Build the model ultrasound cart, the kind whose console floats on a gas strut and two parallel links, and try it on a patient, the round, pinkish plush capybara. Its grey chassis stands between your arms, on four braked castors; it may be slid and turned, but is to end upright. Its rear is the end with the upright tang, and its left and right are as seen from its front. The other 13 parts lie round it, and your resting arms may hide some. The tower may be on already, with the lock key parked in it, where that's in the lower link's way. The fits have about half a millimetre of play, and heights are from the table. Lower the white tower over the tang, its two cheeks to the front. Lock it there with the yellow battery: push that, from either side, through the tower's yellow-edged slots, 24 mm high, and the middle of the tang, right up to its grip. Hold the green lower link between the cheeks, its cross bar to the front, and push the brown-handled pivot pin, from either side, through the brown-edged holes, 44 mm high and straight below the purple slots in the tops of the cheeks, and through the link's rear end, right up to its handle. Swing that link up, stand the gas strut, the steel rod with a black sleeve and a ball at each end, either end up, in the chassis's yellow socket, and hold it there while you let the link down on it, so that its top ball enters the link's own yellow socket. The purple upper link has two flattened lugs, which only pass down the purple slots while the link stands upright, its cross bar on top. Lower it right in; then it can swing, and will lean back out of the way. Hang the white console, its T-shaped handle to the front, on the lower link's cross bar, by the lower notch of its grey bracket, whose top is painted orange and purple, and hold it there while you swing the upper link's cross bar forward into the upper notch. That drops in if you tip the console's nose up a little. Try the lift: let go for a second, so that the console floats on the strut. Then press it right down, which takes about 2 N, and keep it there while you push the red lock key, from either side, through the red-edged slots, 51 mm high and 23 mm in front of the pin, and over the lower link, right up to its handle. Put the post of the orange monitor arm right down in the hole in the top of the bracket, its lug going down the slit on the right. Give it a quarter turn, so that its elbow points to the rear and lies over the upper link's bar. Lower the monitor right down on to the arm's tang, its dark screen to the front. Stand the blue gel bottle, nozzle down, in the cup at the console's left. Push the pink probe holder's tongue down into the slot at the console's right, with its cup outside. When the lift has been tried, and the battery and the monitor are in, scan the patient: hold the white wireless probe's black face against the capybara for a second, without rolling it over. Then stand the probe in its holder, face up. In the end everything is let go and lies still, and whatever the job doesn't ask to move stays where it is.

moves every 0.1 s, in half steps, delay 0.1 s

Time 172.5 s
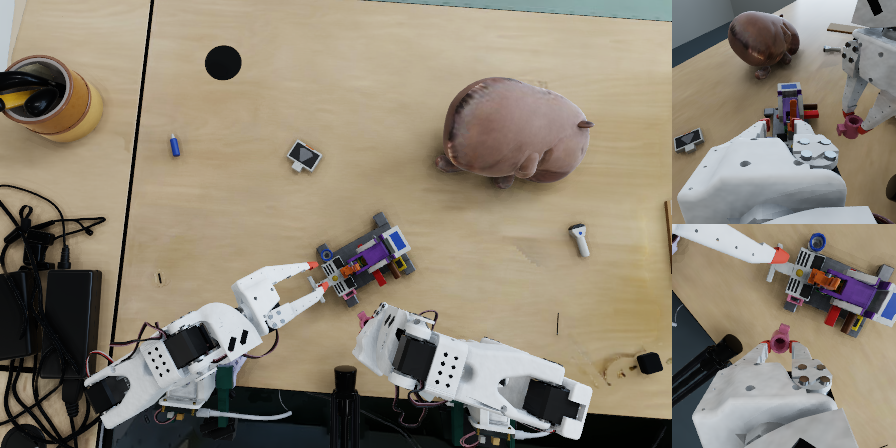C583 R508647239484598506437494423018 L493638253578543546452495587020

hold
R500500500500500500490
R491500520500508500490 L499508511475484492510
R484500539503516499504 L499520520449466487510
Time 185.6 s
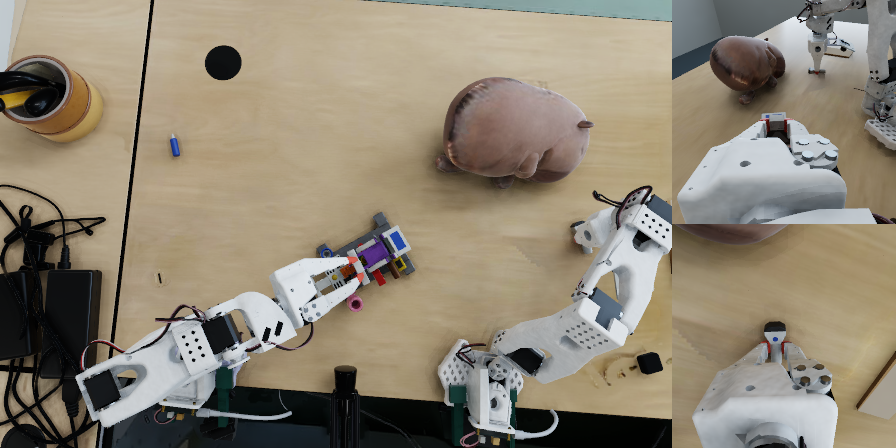C583 R587666267503600492404500470010 L504635254584536540458498591013

R483406541527434475490 L499510497
R478406556535408464490 L500514496496500498500
R467416560534402456490 L500512496
R464426556532404451490 L499510497
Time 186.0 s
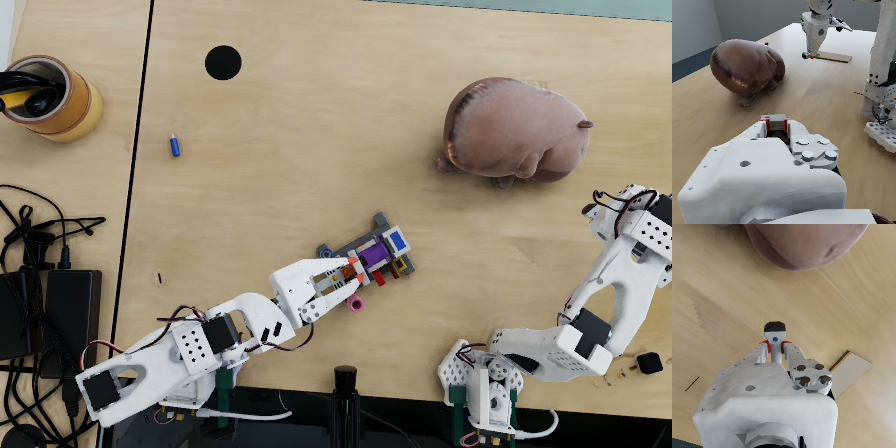C583 R584648276522596519438529427010 L504635254586532540457499591014

R461434554530406446491 L500508500
R459440554530408441491 L501508498
R454444551528412436491 L501506498
R450444549531416431491 L499506497
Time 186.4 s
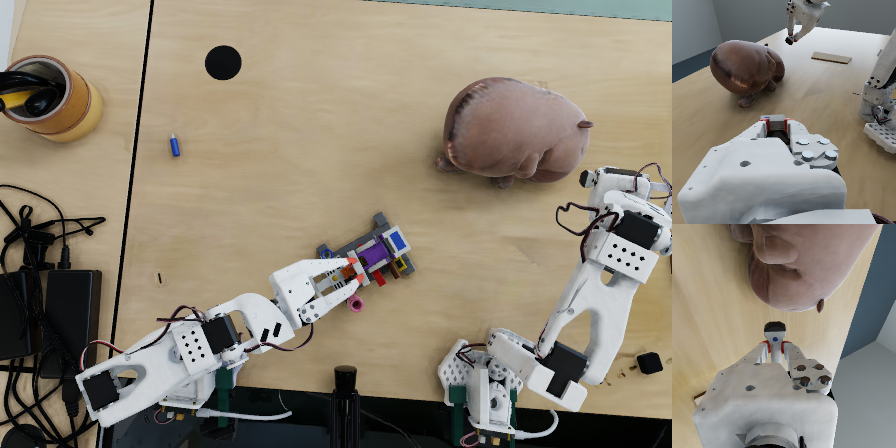C583 R577636287533576556512555417010 L504635254586532541457499590014

R443446546531420426491 L499504497
R437450543530426423491 L500504500
R434454542536432420491
R433460539540438417491
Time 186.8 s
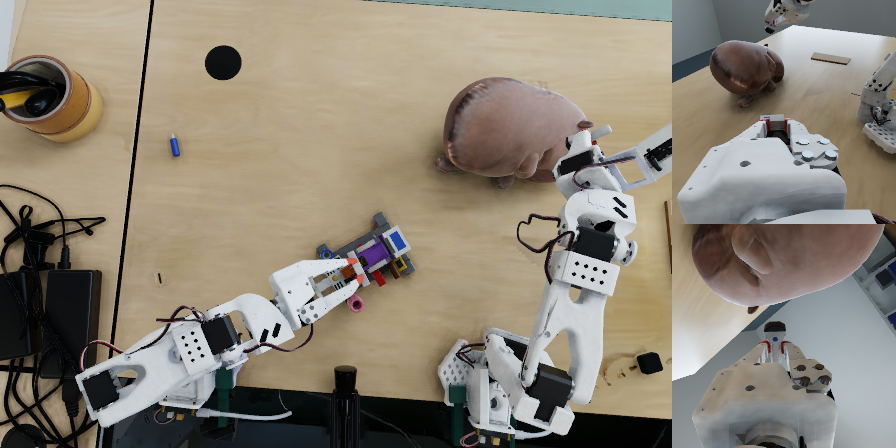C583 R566627297527542587579541455010 L504635254586532540458500591014

R430478535540446417491
R429494533540456420491
R449514520528472445491
R467530509516484472491
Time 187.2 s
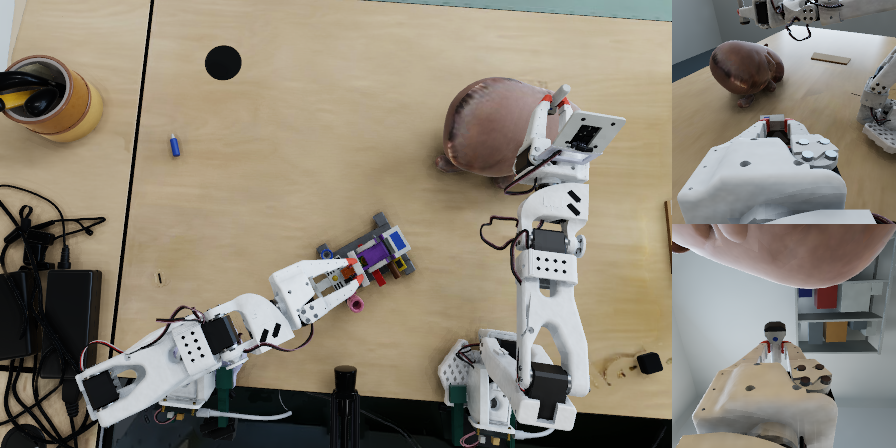C583 R554625303512505599599498489010 L504635254586532540458500591014

R483516503509492486491
R488504501503496495491
R492492498
R492492498
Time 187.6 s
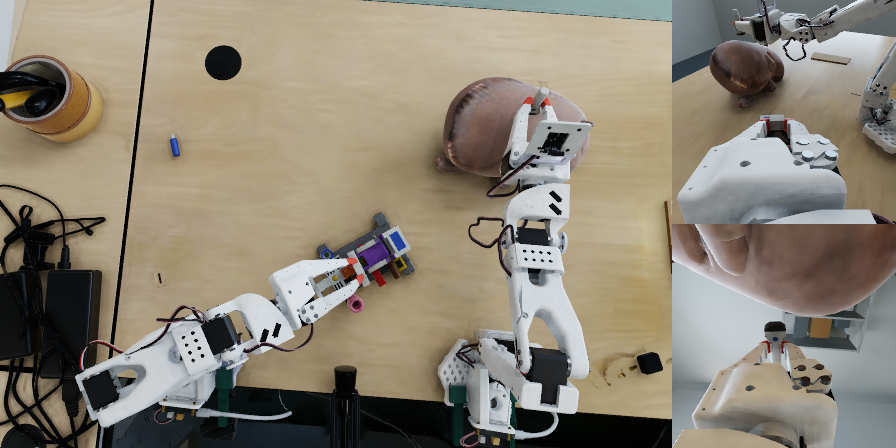C583 R553628304510503600599493491010 L504635254586532540458500591014

R492494498
R492494498
R494494499
R496496500
hold
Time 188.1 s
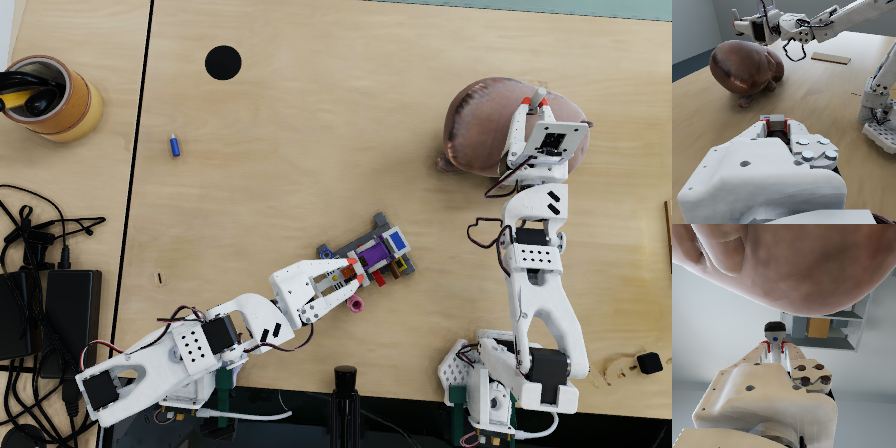C583 R552628304508503600599493492010 L504635254586532540458500591014

hold
hold
hold
L497494505502498501514
L495488511504496500512
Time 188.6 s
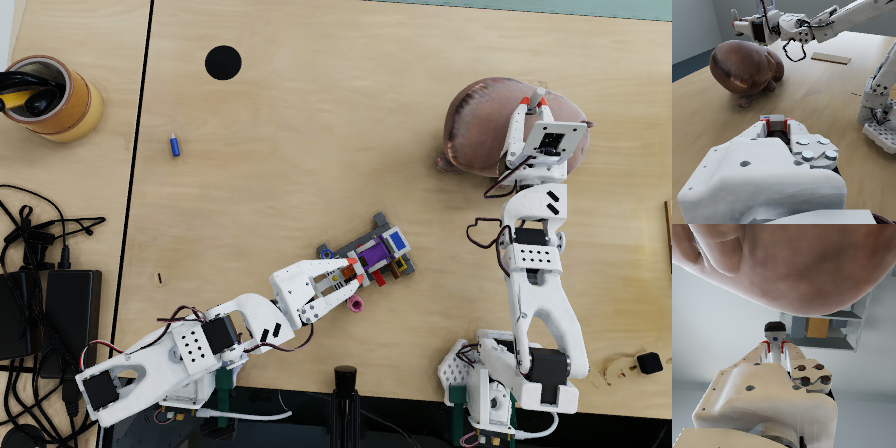C583 R552628304508503600599493492010 L504635254586532540458500591017

L496490509504496500508
L500490504
L480468495
L460448486
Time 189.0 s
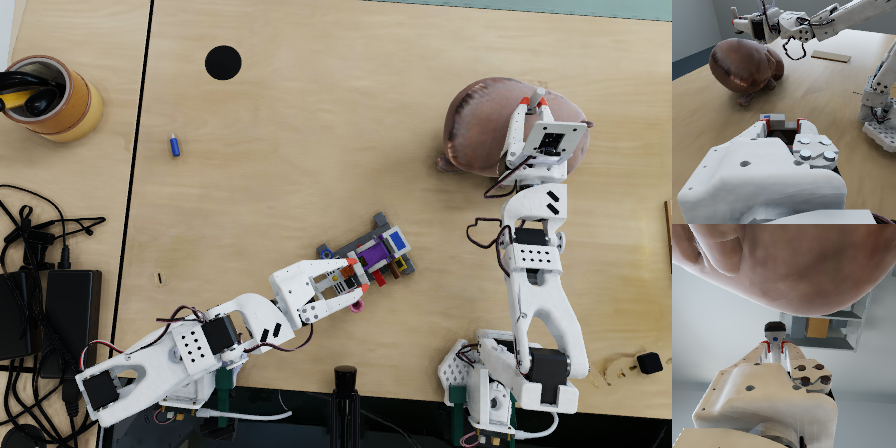C583 R552628304508503600599493492010 L503636253584537540458500591025

L473454492506498492500
L493468501508498488500
L497482505505498494500
L496484503503498493500
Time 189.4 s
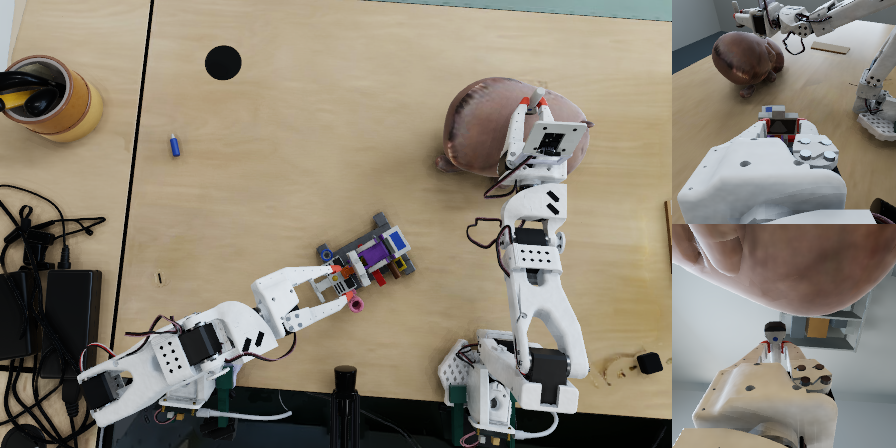C583 R552628304508503600599493492010 L499633252584538539458500591025

L496484503503498493500
L498482504506498492500
L498488504504498495500
L498492504
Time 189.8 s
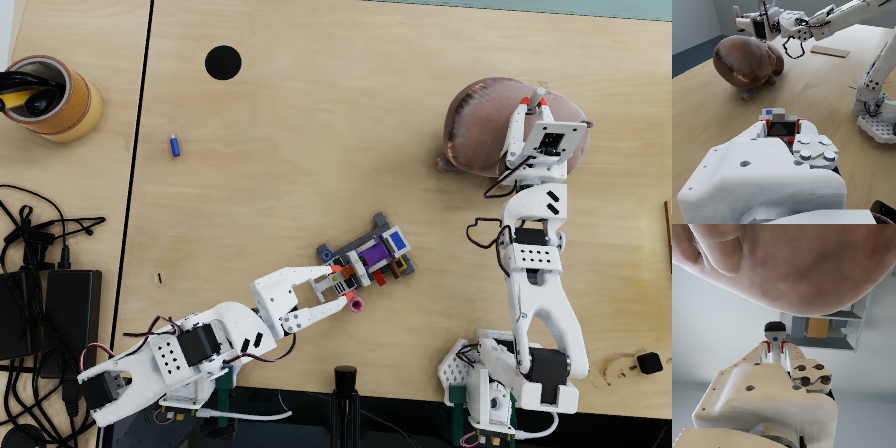C583 R552628304508503600599493492010 L499632252584536540457499590025

L499494502
hold
hold
hold
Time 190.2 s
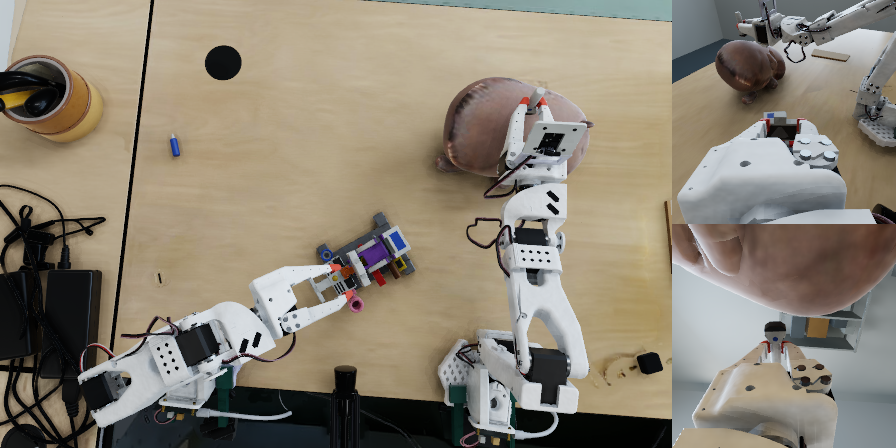C583 R552628304508503600599493492010 L499631252584535541457499590025

hold
R500506500
R500510500
R501512498
R503514499
R502516501
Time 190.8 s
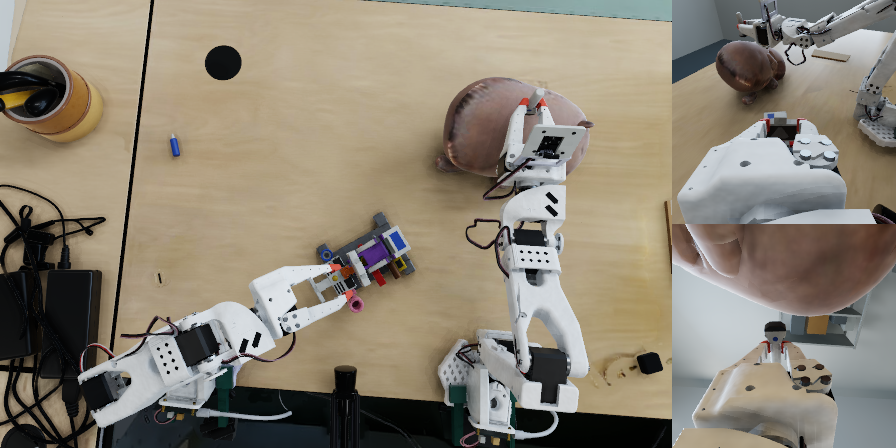C583 R552628304508500600599493492010 L499631252584535541457499590025

R500516500
R500516500
R503516499497500501491
R503518499
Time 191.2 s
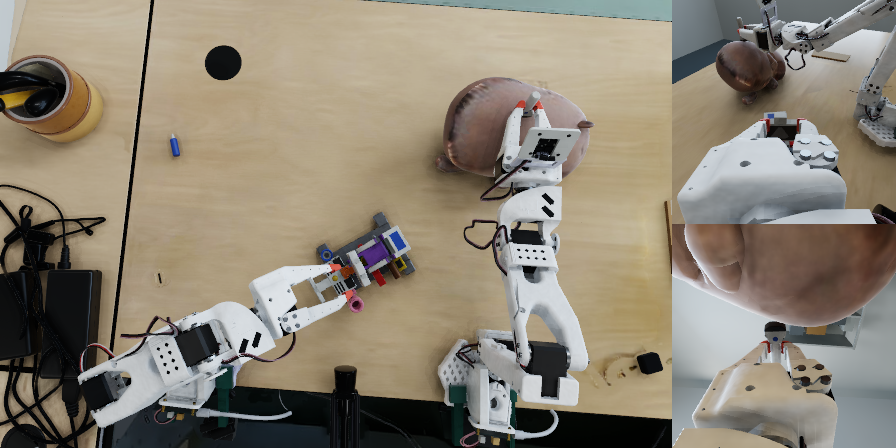C583 R552631304508501600599493493010 L499631252584535541457499590025

R500516500
R502518501
R501520498
R501522498
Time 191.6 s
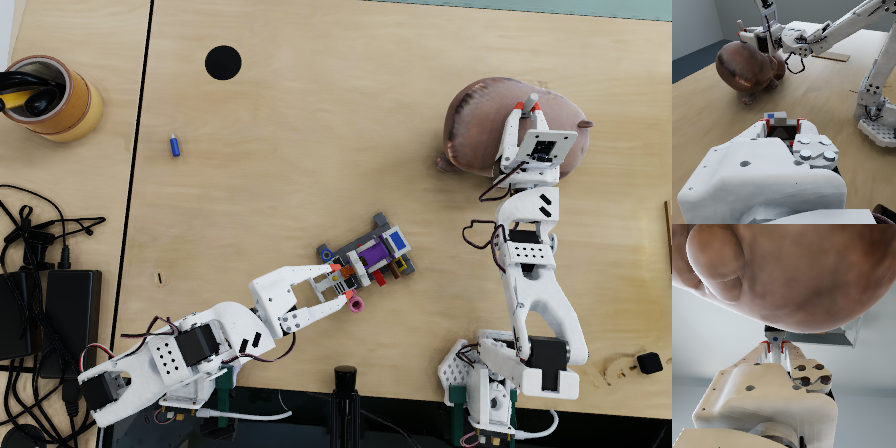C583 R552632304507499600599493493010 L499631252585535541457499590025

R501524498
R501528498493500501491
R501532498493500501491
R501534498493500501491
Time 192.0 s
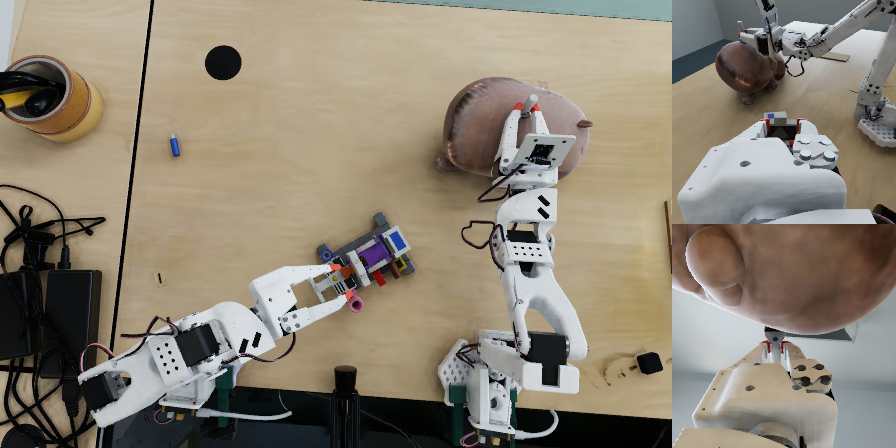C583 R551632304507495600599493493010 L499631252585535541457499590025

R501538498488500501491
R501538498488500501491
R501542498486500502491
R500500500500500500491
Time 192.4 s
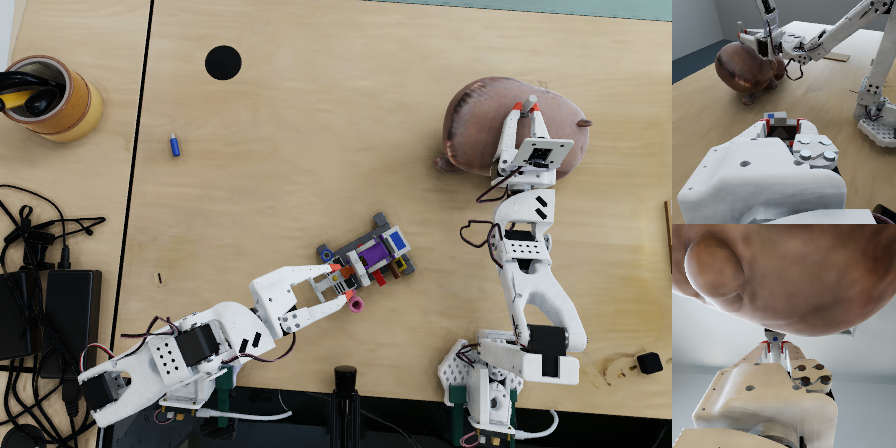C583 R551632304506491599599493493010 L499631252585535541457499590025

hold
R503508499
R500510500
R500510500
R500510500 L497510516480484495500
R500510500 L493522530461470493500
R500508500 L487528545445456485500
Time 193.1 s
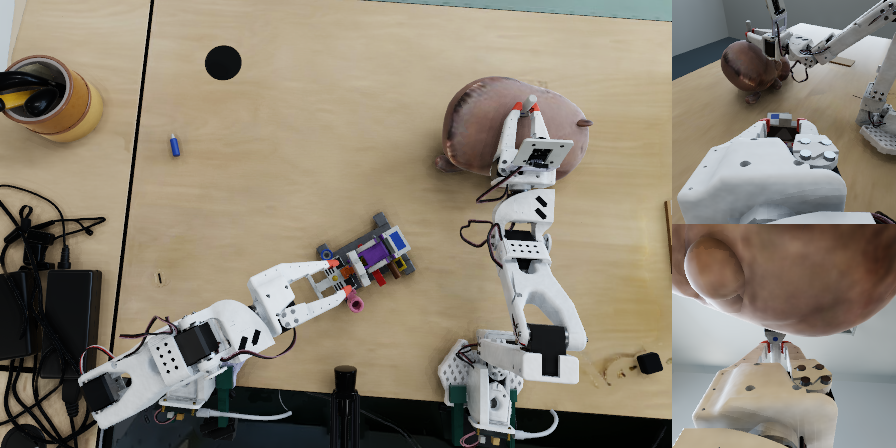C583 R551632304506491599599493493010 L498631255582535545448511585025

R500508500 L482534556434444480500
R500508500 L475534561431436472500
R503506499 L470532563431432467500
R503506499 L465534561435430465500
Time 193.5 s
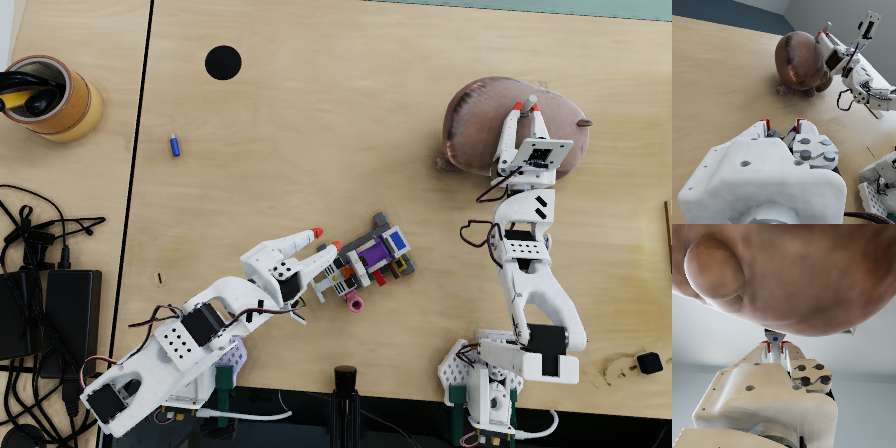C583 R551632304506491599599493493010 L493636268566545560427557537025

R500506500 L460536561436428463500
R500504500 L455534558440426458500
L452532555444424455500
R502504501 L449530551450424452500
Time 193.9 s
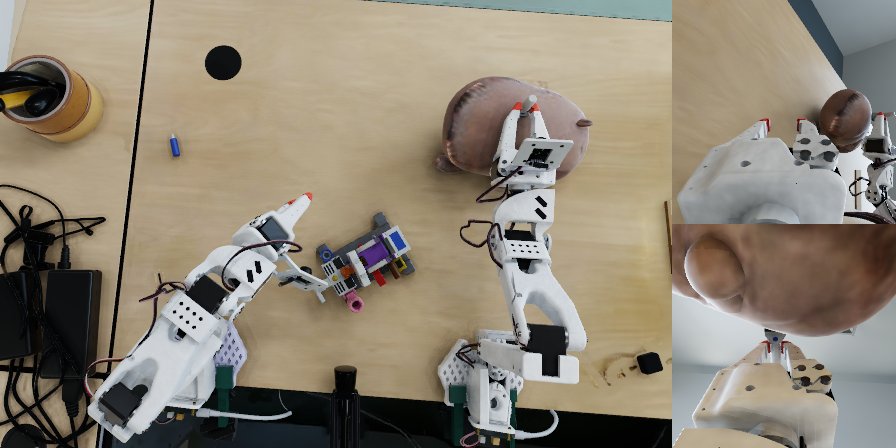C583 R551632304506491599599493493010 L484643280545557569448579468025

L446530549454422452500
L442530543457420451500
L438530541460418450500
L436530536466418451500
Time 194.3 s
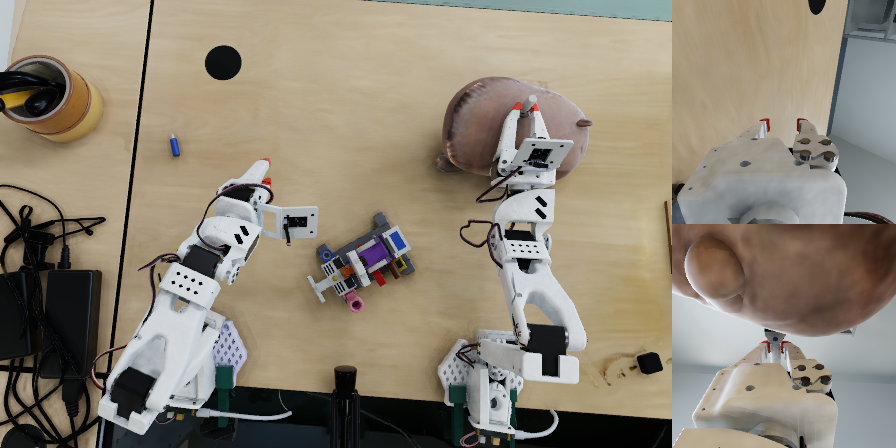C583 R551632304506492599599493493010 L471648290525566571510571430025

L432532532469416450500
L429532528471414449500
L428530526476412449500
L427528518479412450500
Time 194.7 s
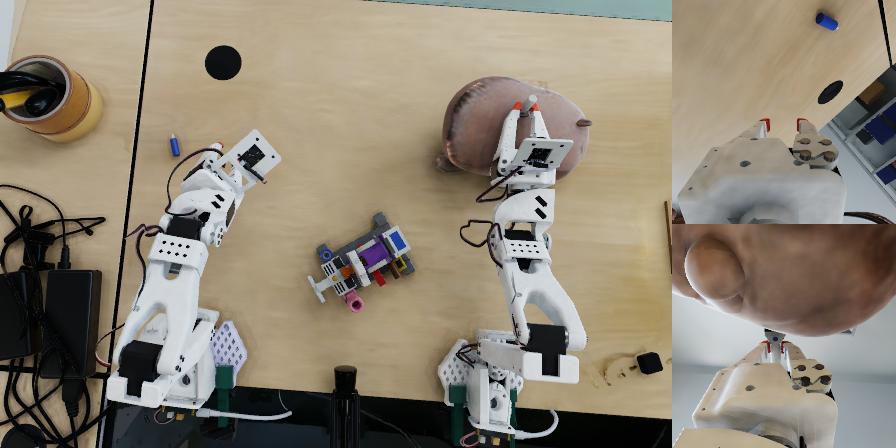C583 R551632304506492599599493493010 L456654296507573568575541448025

L427530514481412451500
L434528508485420457500
L441526503489430464500
L453520500491444472500
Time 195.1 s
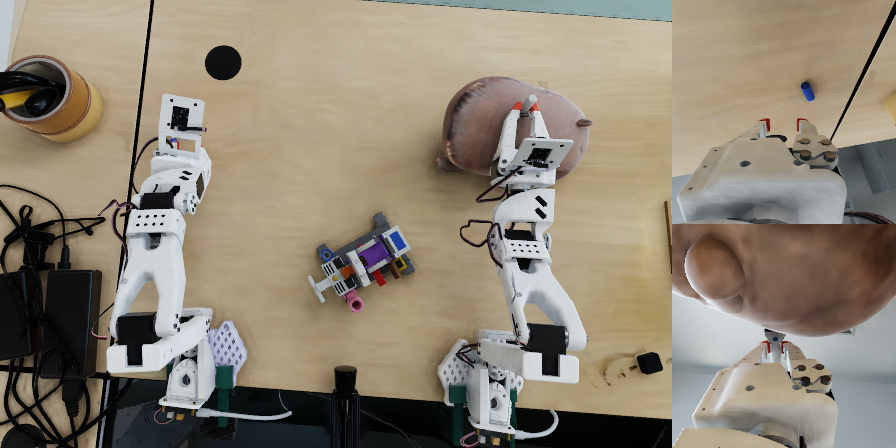C583 R551632304506492599599493493010 L442658299493579561600509499025

L461518499491452476500
L480512499495474487500
L495508497495492496500
L501506498
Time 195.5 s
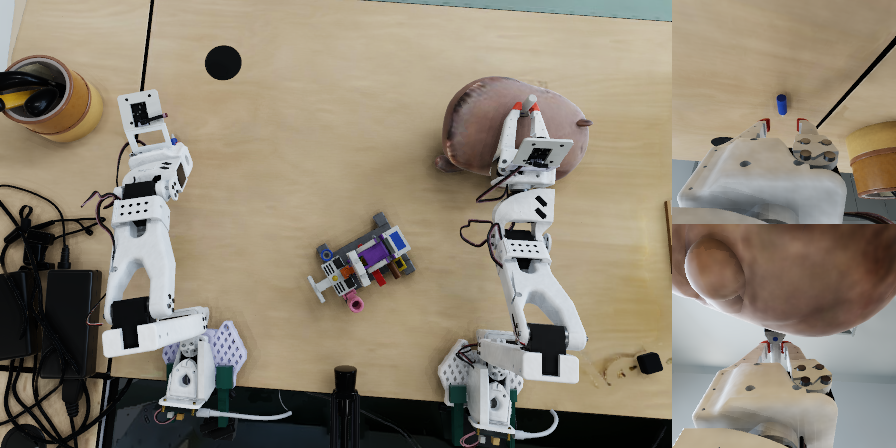C583 R551632304506492599599493493010 L437660299489582557598500519025

L501504498
L501506498
L501506498
L501504498
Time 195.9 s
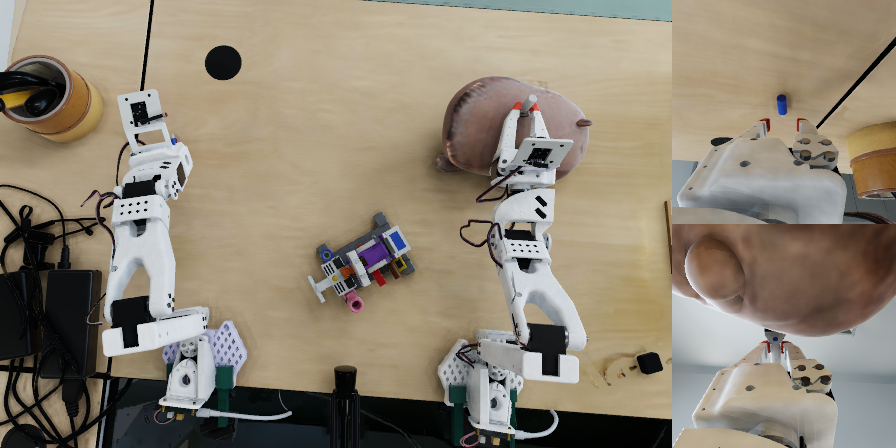C583 R551632304506492599599493493010 L437661299489582556598499520025

hold
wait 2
R517464488488508501491 L501516498
R532428480476516504491 L500532496
R548434461459524507491 L505532498
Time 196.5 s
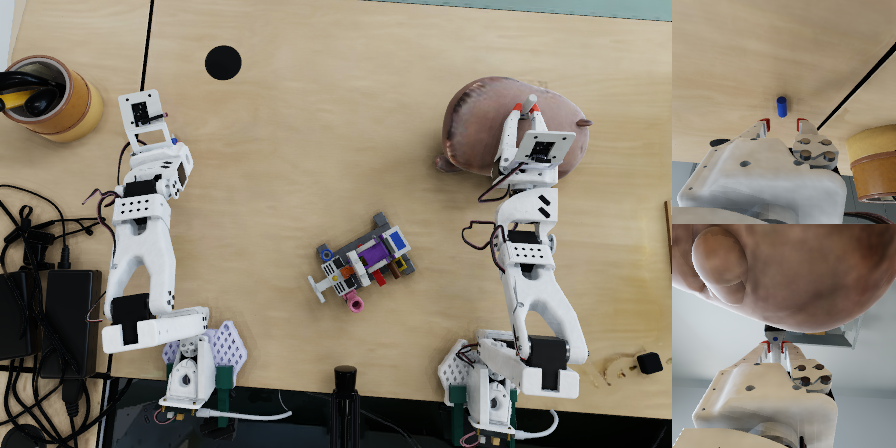C583 R553633302510513599599493491010 L437662299489581557598499520025

R545444462472522507491 L504522495
R546448453465526508491 L507516499498504499500
R539460461471522506491 L507512499
R546484445458530513491 L498510495497502501500
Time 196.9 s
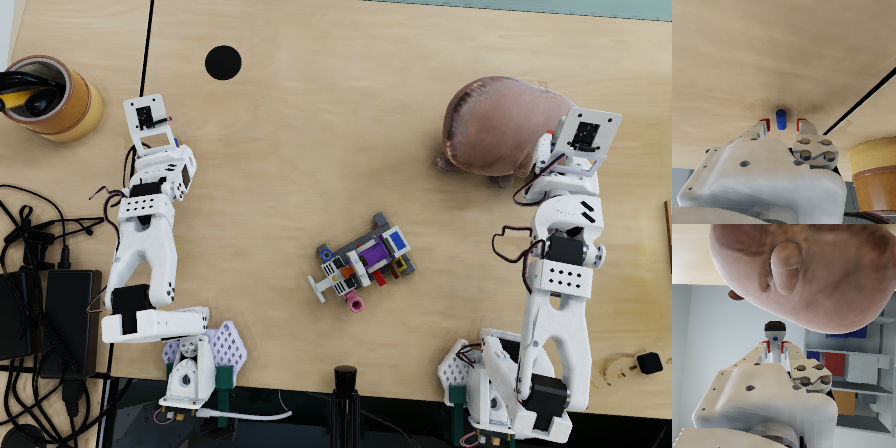C583 R562630294524549584597493477010 L437666299489582556598499521025

R559530422425540527491 L490506493499500502500
R556550414420544533491 L494508495
R544564417426540535491 L492508494499500502500
R533578430441534532491 L495506496499500502482
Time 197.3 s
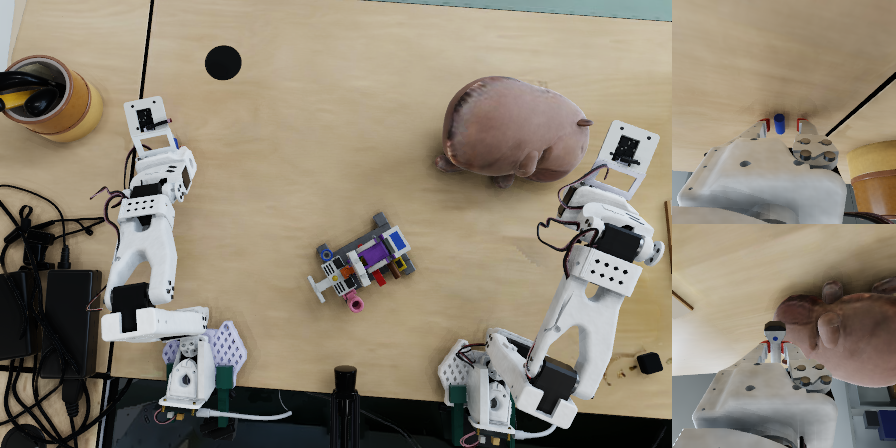C583 R572644275522594528589492455010 L436666299489582556598499521025

R528590445454528527491 L497506496497500501482
R519582460468520520491 L500504496497502501489
R516564476481516513491 L499504497
R511542496496506503491 L499504497
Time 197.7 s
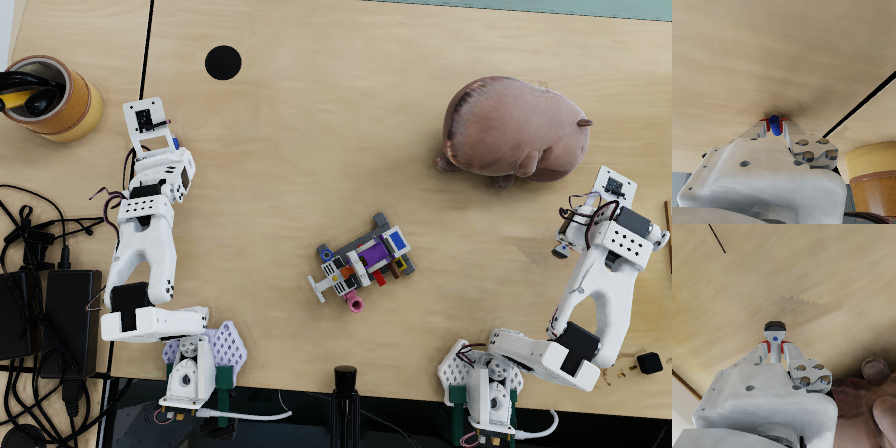C583 R574662264505600493583492445010 L436666299488582556598499521010

R507532508506502496491 L499504497
R513510510510502494514 L499504497
R518500504509502495511 L499502497
R515496505540502472509 L499502497
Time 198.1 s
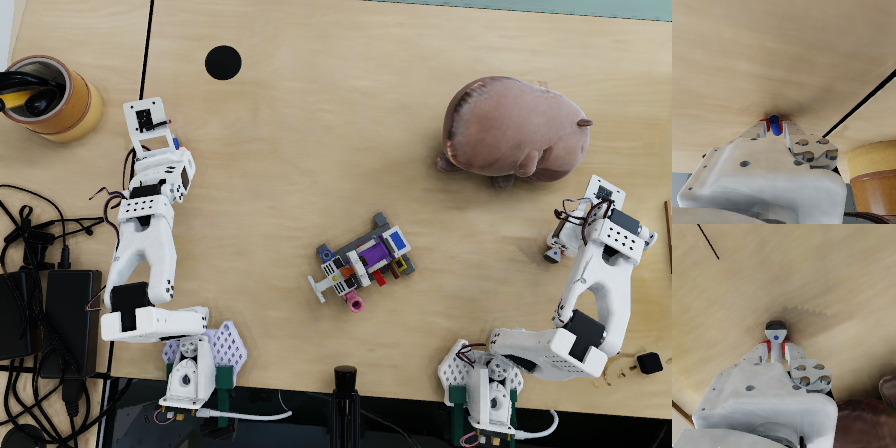C583 R576666263504600492581492442018 L436666299488582556598500520010

R512494512574502451500
R507494508585502443500
R504494502587502444500
R497498501556498467500
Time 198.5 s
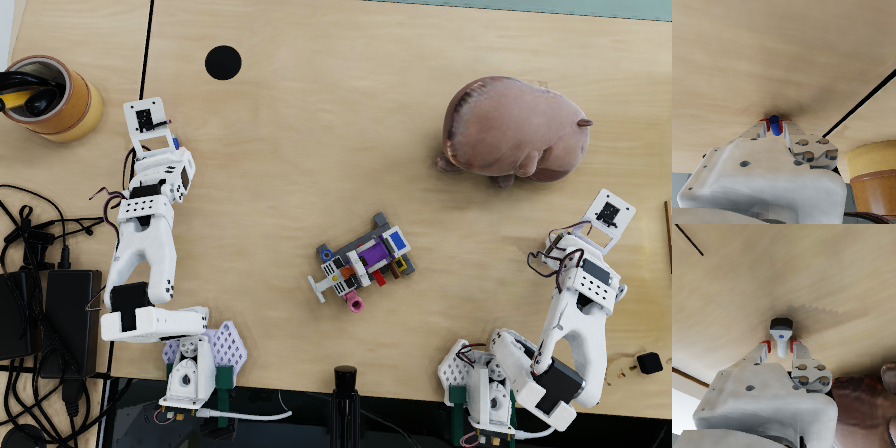C583 R577666265535585540580495440019 L436666299488582556598500520010

R490504502521496488500
R494502504507498499487
R497498505504498500487
R502498501503500499491
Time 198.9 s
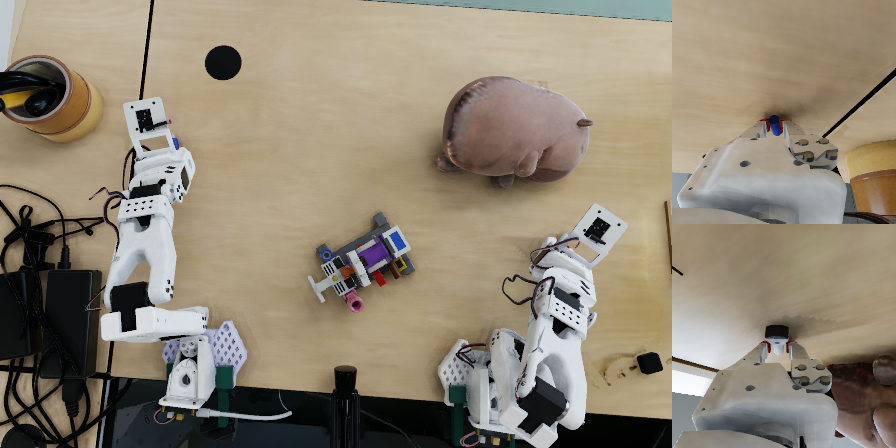C583 R576667266539579548581496441010 L436666299488582556598500520009

hold
R502496501
R502496501
hold
hold
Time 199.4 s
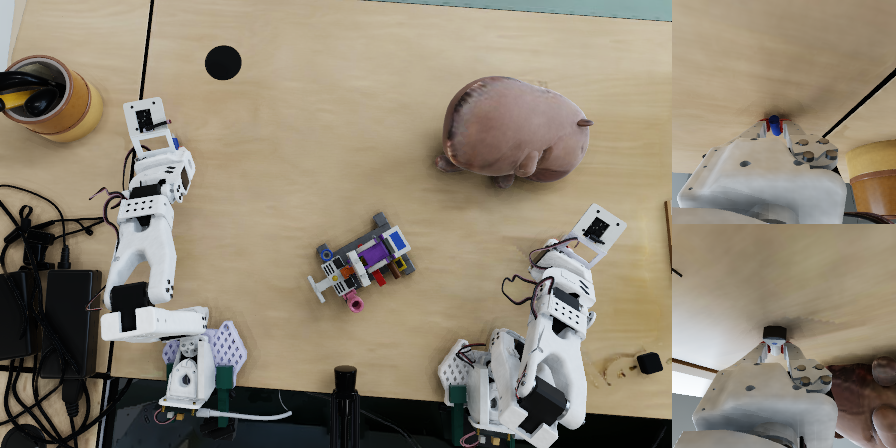C583 R576667266539579548581496441010 L436666299488582556598500520009

hold
hold
L519472502502520510500
L538442505504542520500
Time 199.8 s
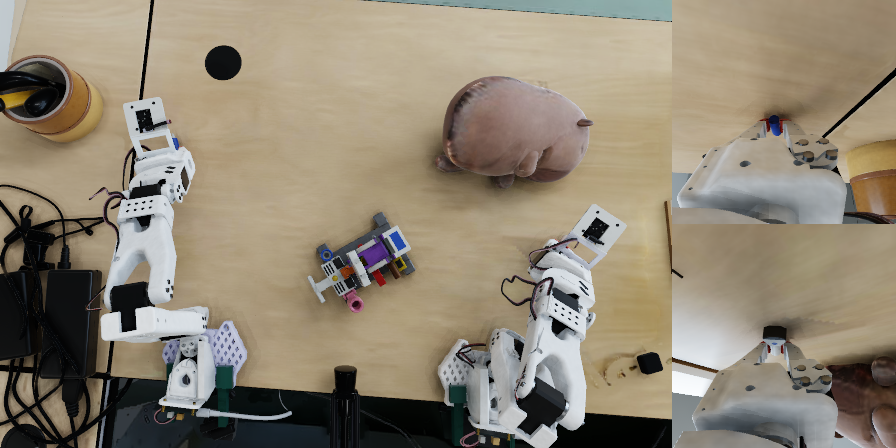C583 R576667265539578548581496441010 L436666298489583555599503516009

L562450501506570534500
L580466500510594545500
L583480489509598551500
L583474489514598549500
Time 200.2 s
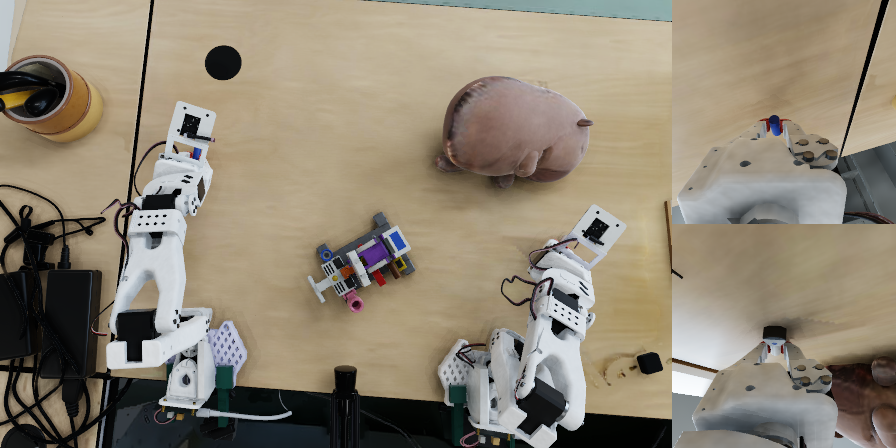C583 R576667265539578548581496441010 L448660296498580559586532459009

L580472485519596549500
L578472480521596550500
L576474474525596550500
L574474471525594550500
